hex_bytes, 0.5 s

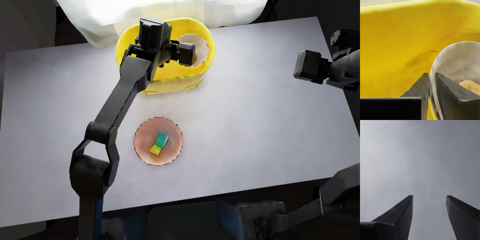R 360 535 254, 7 97 24, 97 -1 -25, 33. L -20 650 432, 37 62 69, 93 -20 -32, 5. Camera 757, 0 96 27, 100 0 0

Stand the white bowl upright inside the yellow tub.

8008008008008008009DA70C7B68E77EB7D281BFFF
